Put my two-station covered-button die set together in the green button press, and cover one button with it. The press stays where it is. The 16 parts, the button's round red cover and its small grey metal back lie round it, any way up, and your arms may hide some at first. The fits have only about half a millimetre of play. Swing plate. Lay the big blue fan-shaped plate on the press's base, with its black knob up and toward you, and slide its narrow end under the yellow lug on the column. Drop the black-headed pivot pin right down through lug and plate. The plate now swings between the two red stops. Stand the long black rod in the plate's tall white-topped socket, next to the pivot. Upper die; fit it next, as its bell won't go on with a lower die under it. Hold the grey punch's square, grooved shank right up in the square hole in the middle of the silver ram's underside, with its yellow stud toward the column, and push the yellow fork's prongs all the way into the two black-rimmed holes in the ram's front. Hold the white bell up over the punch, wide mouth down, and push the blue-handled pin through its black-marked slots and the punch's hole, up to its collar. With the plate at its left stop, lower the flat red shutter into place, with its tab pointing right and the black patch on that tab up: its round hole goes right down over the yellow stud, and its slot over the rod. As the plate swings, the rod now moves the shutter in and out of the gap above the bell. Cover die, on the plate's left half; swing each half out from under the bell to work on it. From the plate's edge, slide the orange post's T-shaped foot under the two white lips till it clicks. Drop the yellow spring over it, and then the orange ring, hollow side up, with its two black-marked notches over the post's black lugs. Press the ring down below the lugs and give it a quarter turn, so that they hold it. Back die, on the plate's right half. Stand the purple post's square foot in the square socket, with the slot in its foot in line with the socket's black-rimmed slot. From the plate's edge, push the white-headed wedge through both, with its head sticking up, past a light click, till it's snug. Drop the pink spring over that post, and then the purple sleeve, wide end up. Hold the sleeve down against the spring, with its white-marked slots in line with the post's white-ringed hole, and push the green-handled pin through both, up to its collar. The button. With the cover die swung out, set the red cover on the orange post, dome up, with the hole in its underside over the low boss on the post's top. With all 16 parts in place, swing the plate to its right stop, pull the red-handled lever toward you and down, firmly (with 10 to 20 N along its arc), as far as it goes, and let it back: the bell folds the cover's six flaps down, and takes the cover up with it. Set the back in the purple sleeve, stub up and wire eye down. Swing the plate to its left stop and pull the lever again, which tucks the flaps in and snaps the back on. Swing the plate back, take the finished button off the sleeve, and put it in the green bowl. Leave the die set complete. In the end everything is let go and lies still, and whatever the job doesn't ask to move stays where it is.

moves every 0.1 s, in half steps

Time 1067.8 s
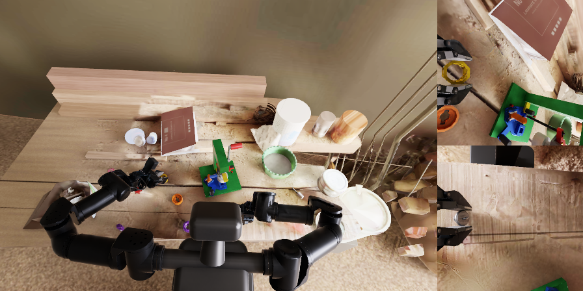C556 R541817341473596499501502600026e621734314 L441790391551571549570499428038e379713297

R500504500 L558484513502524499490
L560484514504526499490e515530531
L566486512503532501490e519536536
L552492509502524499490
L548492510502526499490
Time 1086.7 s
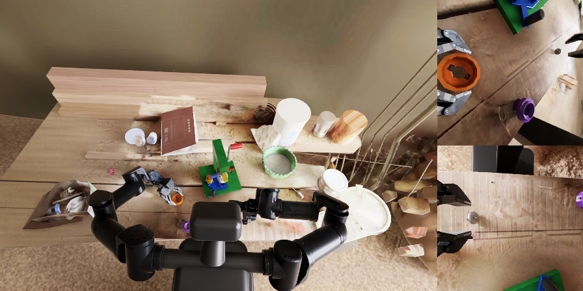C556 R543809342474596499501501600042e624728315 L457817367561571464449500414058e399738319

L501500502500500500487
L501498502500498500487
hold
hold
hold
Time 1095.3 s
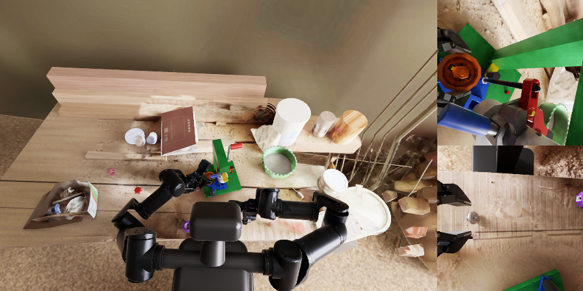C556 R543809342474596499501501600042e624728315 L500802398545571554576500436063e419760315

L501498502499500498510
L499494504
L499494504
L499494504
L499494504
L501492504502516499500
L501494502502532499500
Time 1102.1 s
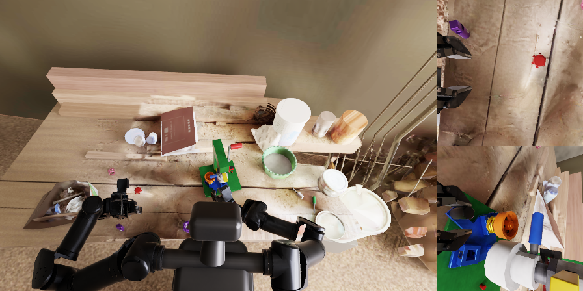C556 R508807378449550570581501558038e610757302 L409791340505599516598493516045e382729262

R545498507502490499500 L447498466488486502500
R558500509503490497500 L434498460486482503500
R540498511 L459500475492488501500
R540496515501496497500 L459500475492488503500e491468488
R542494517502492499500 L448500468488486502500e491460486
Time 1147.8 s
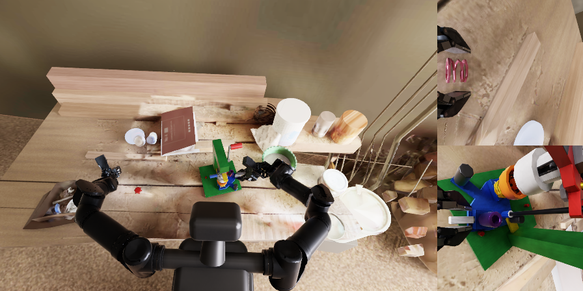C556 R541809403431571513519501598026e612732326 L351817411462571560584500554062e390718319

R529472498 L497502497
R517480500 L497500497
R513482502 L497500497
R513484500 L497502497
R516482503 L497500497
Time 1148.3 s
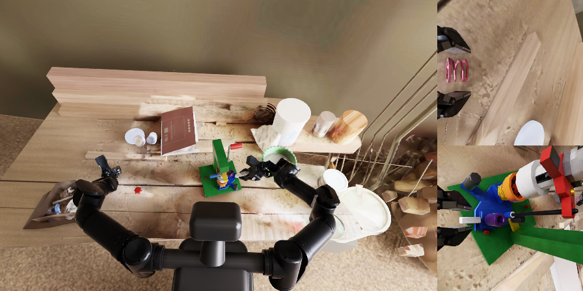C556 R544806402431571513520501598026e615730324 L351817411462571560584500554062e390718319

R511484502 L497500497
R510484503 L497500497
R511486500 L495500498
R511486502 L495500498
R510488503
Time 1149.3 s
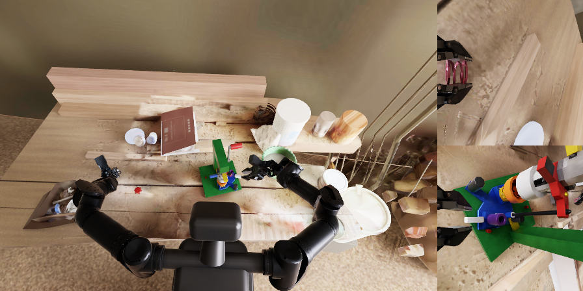C556 R547803402431571513520501598026e617728323 L350817411462571560584500554036e390718319

R501496504 L502502499500500500487
R501496504 L499502498
R501496504
R501496504
R501496502
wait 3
L506470498
L509442497502502499490
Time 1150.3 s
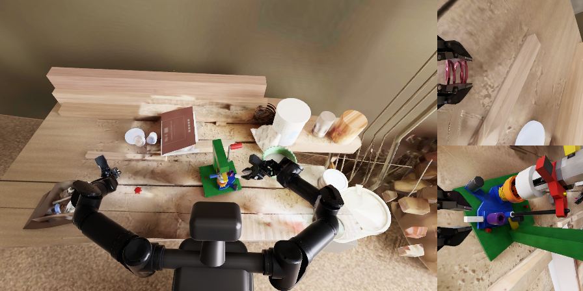C556 R547802402431571514520500598026e618728323 L351814410462571559584500554036e389716317

L506448504
L529464498511508502490
L555470488515514505490
L563472479514514503490
L566472482516516503490
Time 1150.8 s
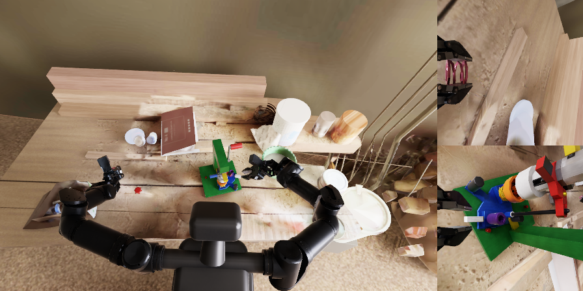C556 R547802402431571514520500598026e618728323 L361805408466563570589498545036e383711307

L568476482518518502490
L568480477518518504490
L541490483510510503490
L543492482509508501490
L554482485514514503490
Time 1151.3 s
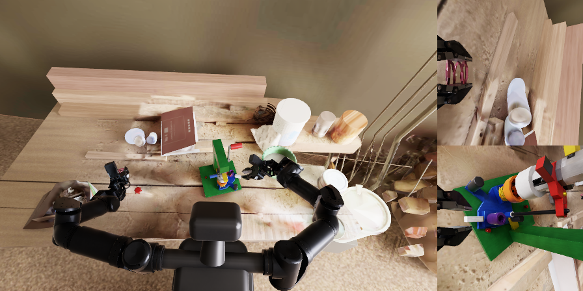C556 R547802402431571514520500598026e618728323 L377799404476550583595496531036e380711300

L570484477517518505490
L538492482510510503490
L540494481509510501490
L555482482514514503490
L570484475517516505490
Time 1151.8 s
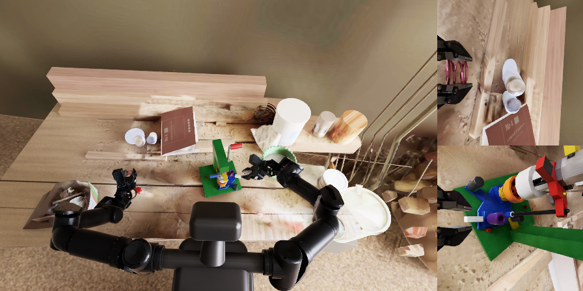C556 R547802402431571514520500598026e618728323 L389795400483539591598496520036e379712297

L539494484510510503490
L541496483507510502490
L558484483514514503490
L571484479517518505490
L541496485508510504490
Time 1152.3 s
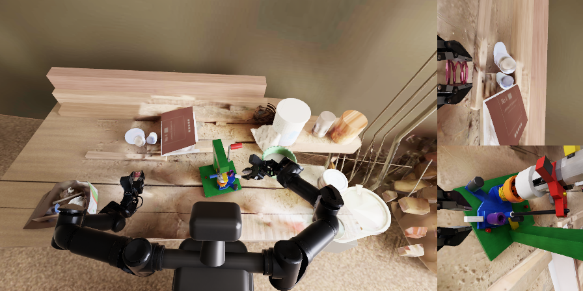C556 R547802402431571514520500598026e618728323 L402791396493527596600498508036e380714299

L541494485510510503490
L558482483517516505490
L568486477517518505490
L537494484508510504490
L539494486508510504490
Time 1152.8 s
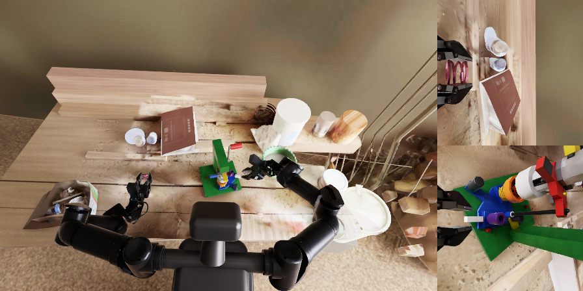C556 R547802402431571514520500598026e618728323 L414787392503516599600501496036e381717302

L555482482514514503490
L570482481517518505490
L541490489510510503490
L541490489510510503490
L556480484517514505490
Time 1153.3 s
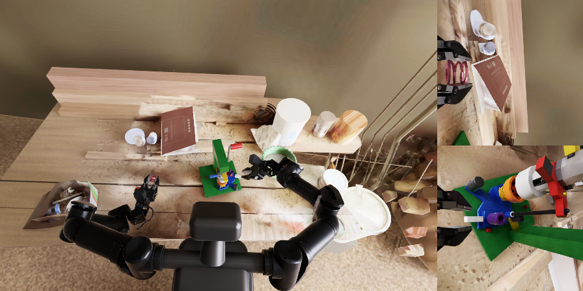C556 R547802402431571514520500598026e618728323 L429783387517503599598507483036e383719305

L570478481518518504490
L539488490510510503490
R489482483500504506526 L539488490510510503490
R478464463500510513526 L556480484516514503490
R475458449502510516519 L570478483518518504490
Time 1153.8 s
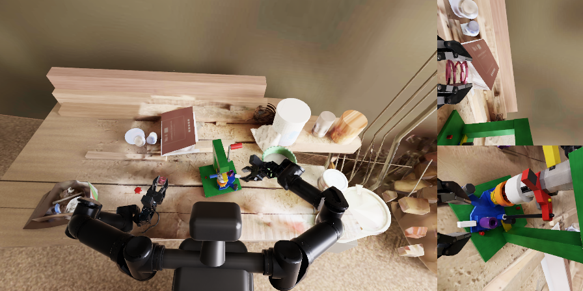C556 R544797399427566518524501597049e621727319 L442779383528493596596513473036e385722309

R485480465499506509506 L542488491510510503490
R485480465499506509500 L540488492510510503490
R475464456501510515500 L552482485514514503490
R473456444500510517500 L566478482517516505490
R483474459500506513500 L545486488511510502490
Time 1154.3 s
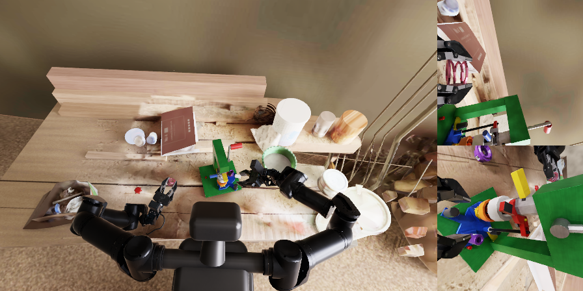C556 R539788389422558524532503595052e628724311 L454775379539483591591520464036e388724312

R481472460500508513500 L545484488511512502490
R475466454501512515500 L556482484515514505490
R471458444502510516500 L566476482518516504490
R481474458500506511500 L546482487511512502490
R481472460498506511500 L545484488511510502490
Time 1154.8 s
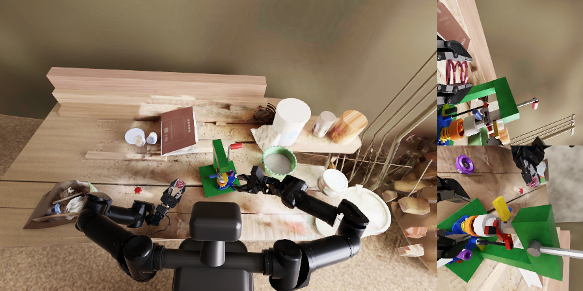C556 R533779379418548532539506592052e633721303 L467771375550475583586528457036e390725316

R475462454500510517500 L556480484516514503490
R471456444502512518500 L568476482518518502490
R481476458500508511500 L545484488511512502490e506510504
R481476458498506511500 L545484488511510502490e505510502
R477464453499510515500 L553482483514512503490
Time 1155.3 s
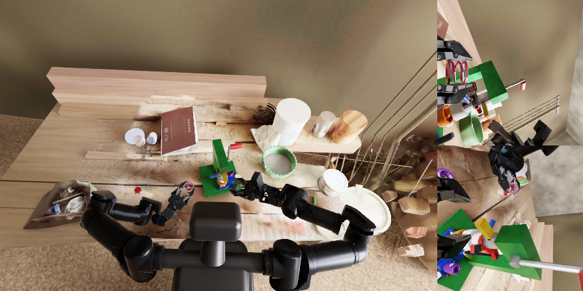C556 R527769370416536540546510588052e636719297 L480767370560467573579536451036e393727318

R471460443500510517500 L567476480517516505490
R480476456498506511500 L546482487511512502490
R479476459498506511500 L545480490511512502490
R475466456499510515500 L556480484517516505490
R470464447500510517500 L560476483516516503490
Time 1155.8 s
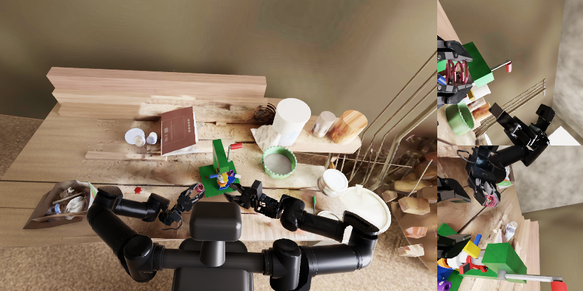C556 R521759360416525548552515584052e637718292 L493763366570461560571545446036e397728323

R478476457498506513500 L546482487511512502490
R473490478498504507500 L538484488511510502490
R473498497499502503500 L533486492511508502490
R470498498499500504500 L530486494509508501490
R477498502 L525488493506506500490
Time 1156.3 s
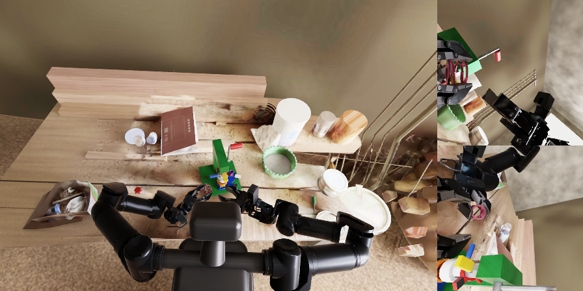C556 R515756356416520551554519582052e636720293 L502760363575458551566551445036e400728327

R481500500e491508522 L519490495504504501490
R485502501499500503500e492504520 L516492496504504501490
R486498503 L514492497504504501490
R487498505 L514494497
R488500502501502502500 L514494497504504501490
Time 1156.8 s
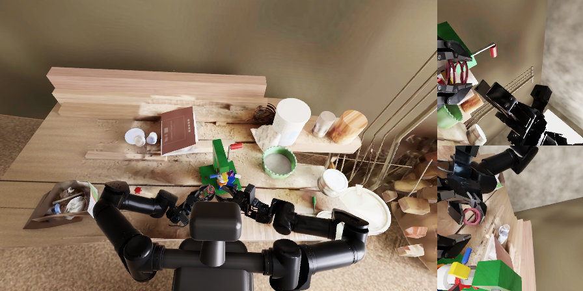C556 R512755357416519551554519582052e635722297 L505759362577458548564553444036e402728328

R488500502 L516492496504504501490
R491502499 L509494501
R497504499 L504496501
R500506500 L503496501
R500506500 L503496501
R499504498
R499504498
R499504498
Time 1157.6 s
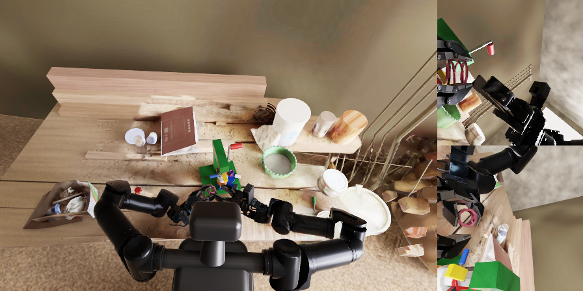C556 R511755357416518552555519581052e634723298 L507759361578457546563554444036e402728329

R499504498
R499504498
R499504498
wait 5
R488502507
R479504512
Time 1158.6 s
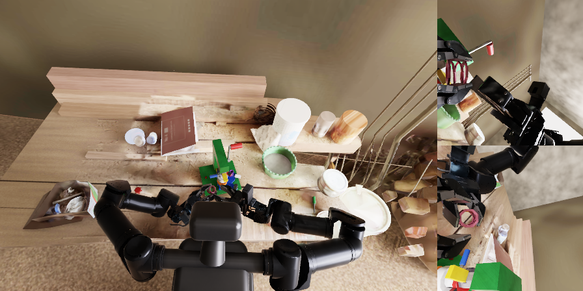C556 R509756358416519552555520581052e633724299 L507758362578457546563554445036e402728329

R477502513
R487498511
R489496510
R489498510
R487498511
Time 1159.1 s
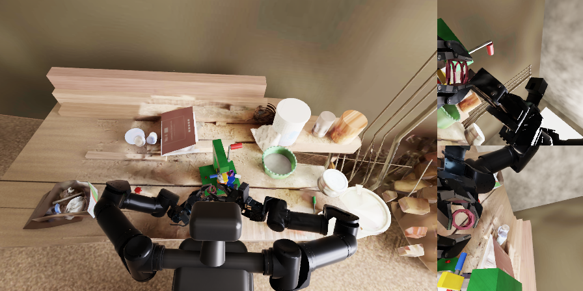C556 R505757359416519551555520581052e631727303 L507758362578457546563554445036e402728329

R489498510
R489498510
R489498510
R495498508499500498470
R498496505499500498470
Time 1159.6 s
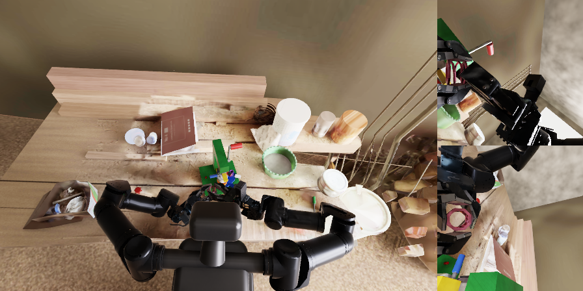C556 R503758361416520551555520581040e629729306 L507758362578457546563554445036e402728329

R499494504502500499478
R498494501501500502488
R498494501501500502488
R498494501501500502487
R498494501
R498494501
R498494501
R498494501
R498494501
R498496501
R498496501
R500496500
R500496500 L499502498500500500514
R500496500 L499502498500500500513
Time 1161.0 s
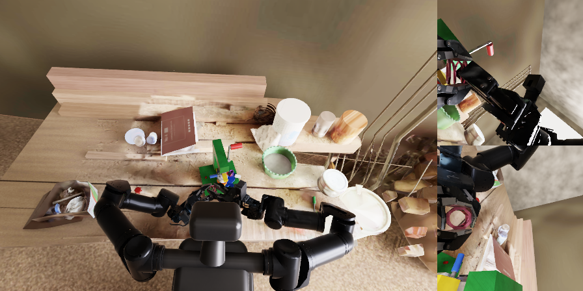C556 R503757361417519552555520581036e629729306 L507758362577457546563554445041e402728329

L499502498501500502510
hold
hold
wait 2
L476514487
L454526472
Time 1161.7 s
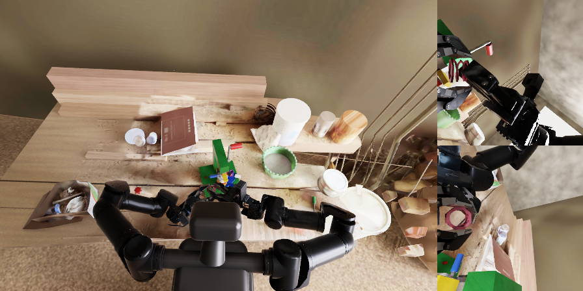C556 R503757361416519552555520581036e629729306 L504759360578457545563555445047e401728328

L459526481
L463524492485494501500
L456524497475488501500
R521520505500492489490 L458526500467484502500
R543540512499484479490 L466520506464482500500
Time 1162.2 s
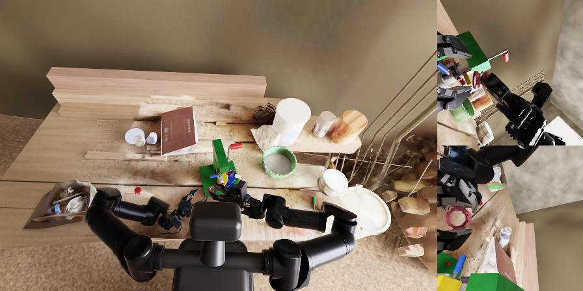C556 R505760361415523547551519584036e630727305 L494765359573467559567545442047e395727321

R539530520500494483490 L482508504478490499500
R540526522501494485490 L482508504481490500500
R545538513499486479490 L478510510475486503500
R548536521500490481490 L481510505479490501500
R546532522501490480490 L479508507478490499500
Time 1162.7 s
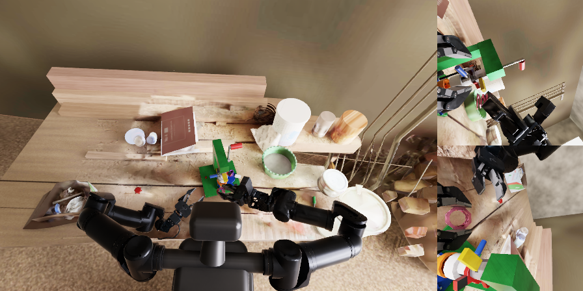C556 R515769363415537537544512589036e633721303 L489768361567481572573534441047e390725316

R552542520500486477490 L476510511473486501500
R545534520501490480490 L481508505479488501500
R544534527502490482490 L481506505479488501500
R546542528499484479490 L476512511475486501500
R540536528500490481490 L481506507481488500500
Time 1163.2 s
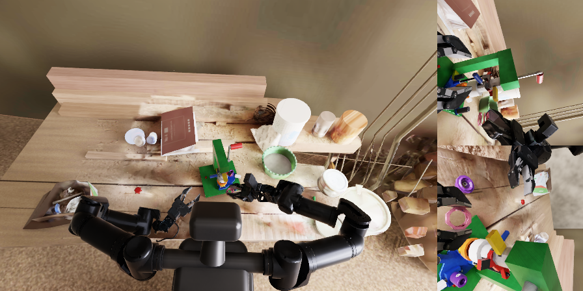C556 R527779368419553527534506594036e633719304 L484771363558498581579523444047e386721311

R528530541500490483490 L483506506481490500500
R524538549500486481490 L479510507477488500500
R524534555500490481490 L477508508477488502500
R513528559499492485490 L481508507479488501500
R504524569502492487490 L480506509478488499500
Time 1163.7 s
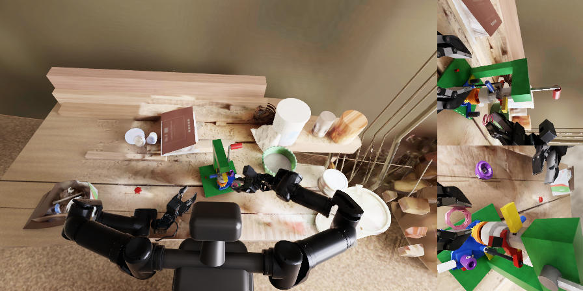C556 R532787380426564518526502597036e628720313 L479774365550515585585513449047e383718306

R500524570502492487490e460500561 L482508509478488499500
R494520570500492489490e458498560 L480506509477488502500
R490514572501494491490 L481506507479490501500
R487510564501496496490 L482502509483490500500
R490508544501498496490 L488502507487492500500
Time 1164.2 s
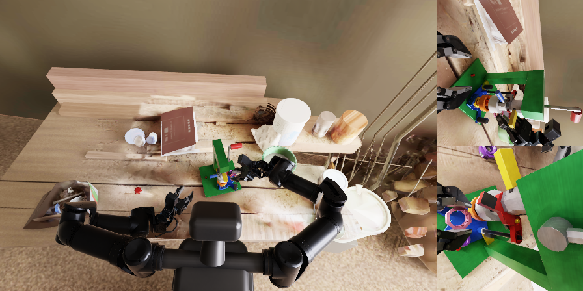C556 R530791395430570514520501598036e618721325 L474777366541532585589504455047e381715302

R494508536 L491500505490494502500
R495508532501498496490 L491500505492494501500
R496508529 L492500507493496498500
R494506524 L493500505494496500500
R496506518499498498490 L493500505494496500500
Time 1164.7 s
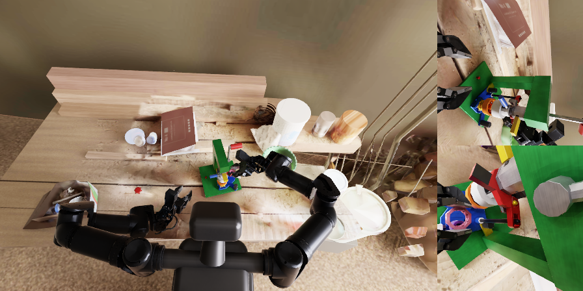C556 R529792402431571513519501598036e613722330 L472778367538539584591501459047e380713301

R497504516 L495498504
R497504516 L495500504496498501500
R497504514501498497490 L495500504496496501500
R497504514 L498498505497496499500
R498504513 L497500503
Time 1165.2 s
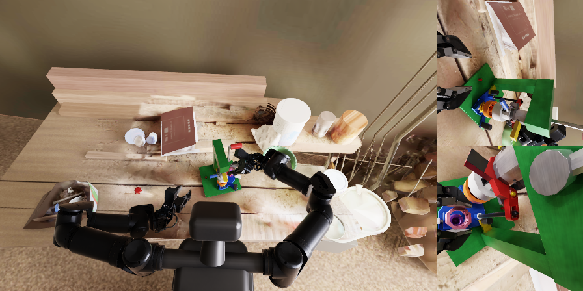C556 R528793406432572512518501598036e610722332 L471778367536542584592500461047e380713300

R501504508
hold
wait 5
R500504500
R499506498
R499510498
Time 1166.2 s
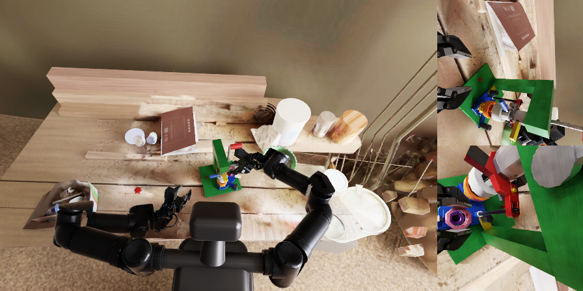C556 R529793406432572512518500598036e610722333 L471778368536542584592500461047e380713300

R499512498
R499514498
R499512498
R501510497
R499506498
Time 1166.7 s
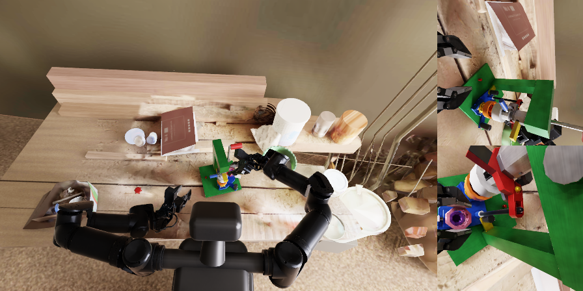C556 R529795406432572512518500598036e609723333 L471778368536542584592500461047e380713300

hold
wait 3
R500508500
R500514500
R500524500
R500526500
